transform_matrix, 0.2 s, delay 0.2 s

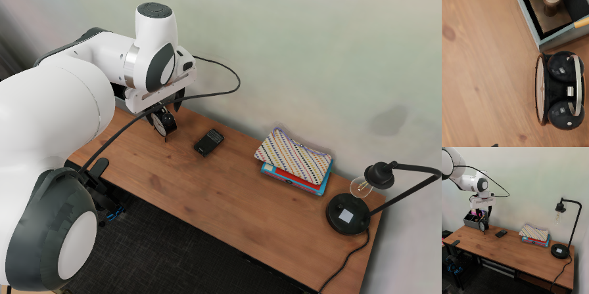R 636 142 176, -12 6 -99, 91 -40 -14, 78. Camera 267 -212 929, 41 19 -89, 43 -90 0
matrix: 0.403 0.907 -0.125 0.636 0.915 -0.398 0.060 0.142 0.005 -0.138 -0.990 0.176; gripper: 0.078

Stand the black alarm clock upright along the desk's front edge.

matrix: 0.340 0.928 -0.154 0.654 0.940 -0.336 0.053 0.130 -0.002 -0.163 -0.987 0.182; gripper: 0.080
